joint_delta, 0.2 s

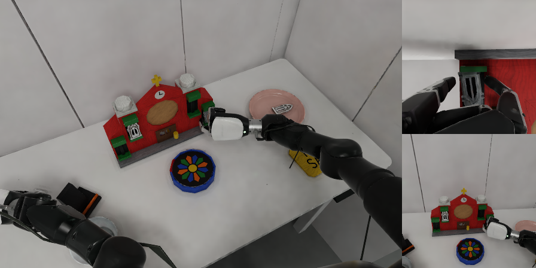R joints -44 -26 68 64 -95 16 -58, 632 -174 47, 94 -3 -35, 3 100 1, 45, tips -10 117 178, -8 184 179, -9 118 108, -35 125 113, -59 129 105. L joints -48 7 57 45 102 20 -24, 626 412 30, 37 -33 -87, 65 76 -1, 47, tips 9 115 182, 9 185 180, 12 122 112, 39 125 116, 64 129 106. Camera 92 140 789, 53 -28 -80, -46 -89 0

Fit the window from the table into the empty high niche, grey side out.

R502497506468497492523508t500500500i500500500 L504499499492499494501506t500500500i500500500
